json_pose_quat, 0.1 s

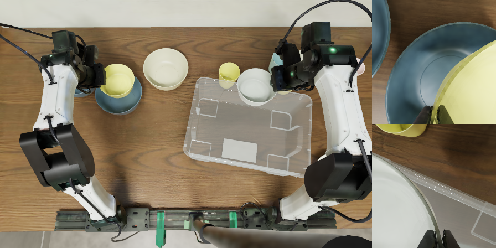R 392 -232 214, 27 22 -94, 19 -97 -17, 5. L 440 319 141, 36 -11 -93, 5 -99 14, 5. Camera 25 40 904, 32 -1 -95, 0 -100 1
{"right": {"position": [0.392, -0.232, 0.214], "rotation": [0.097, -0.981, -0.084, -0.146], "gripper": 0.005}, "left": {"position": [0.440, 0.319, 0.141], "rotation": [0.065, 0.980, 0.040, 0.182], "gripper": 0.005}}

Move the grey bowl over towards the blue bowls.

{"right": {"position": [0.376, -0.151, 0.221], "rotation": [0.102, -0.970, -0.159, -0.150], "gripper": 0.000}, "left": {"position": [0.435, 0.317, 0.127], "rotation": [0.075, 0.982, 0.039, 0.168], "gripper": 0.000}}
